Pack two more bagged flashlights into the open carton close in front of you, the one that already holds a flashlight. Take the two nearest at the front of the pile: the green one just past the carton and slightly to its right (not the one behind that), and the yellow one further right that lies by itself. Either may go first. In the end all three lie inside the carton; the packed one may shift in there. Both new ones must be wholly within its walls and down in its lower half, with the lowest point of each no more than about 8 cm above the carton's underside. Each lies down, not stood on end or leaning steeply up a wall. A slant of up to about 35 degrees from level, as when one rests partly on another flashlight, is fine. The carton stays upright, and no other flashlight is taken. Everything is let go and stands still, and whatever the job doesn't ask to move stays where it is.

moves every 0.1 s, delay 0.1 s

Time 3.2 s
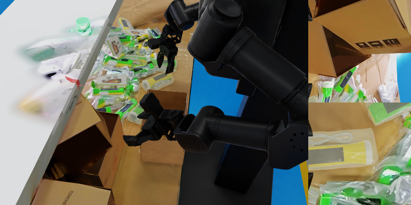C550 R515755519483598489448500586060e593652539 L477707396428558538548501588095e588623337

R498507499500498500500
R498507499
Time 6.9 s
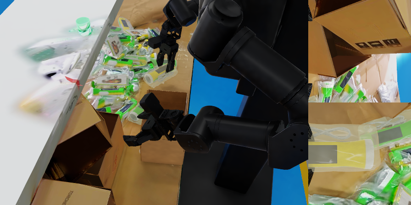C550 R515738504486598486432501573040e588650543 L477707396428558538547501588095e588623337

R501457466500491501490
R500458466496489504490
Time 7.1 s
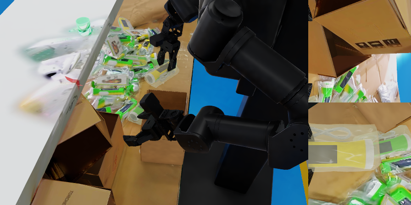C550 R516730497486598485428501569040e585649544 L477707396428558538547501588095e588623337

R499474480497493503490
R500490494503499498490e453475526
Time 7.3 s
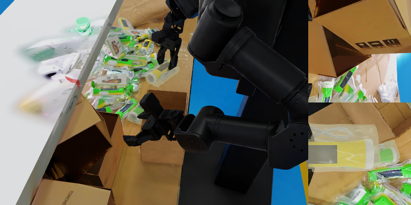C550 R516724492485597481424501565040e583648545 L477707396428558538547501588095e588623337

R502481487505498497490e432469527
R496461476505496499490e415467523
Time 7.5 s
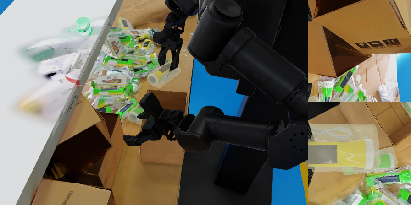C550 R518725490486597480423502564040e580647547 L477707396428558538547501588095e588623337

R493442465504493500490e406467514
R493437462503493501490e408466509
